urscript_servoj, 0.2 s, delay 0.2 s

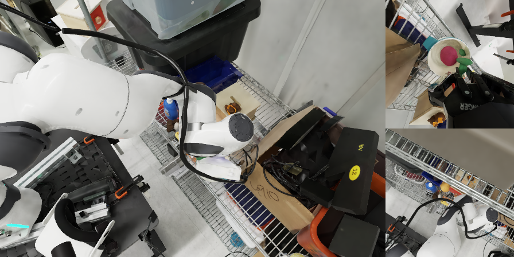R joints -29 45 9 -97 15 133 -82, 611 -179 79, -1 31 -95, -76 62 22, 29. Camera 367 -444 855, 30 42 -86, 81 -58 0
servoj([-0.5060, 0.7794, 0.1515, -1.6943, 0.2590, 2.3144, -1.4355])
rq_move(173)

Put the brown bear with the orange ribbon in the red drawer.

servoj([-0.5092, 0.7798, 0.1572, -1.7063, 0.2795, 2.3441, -1.4584])
rq_move(141)
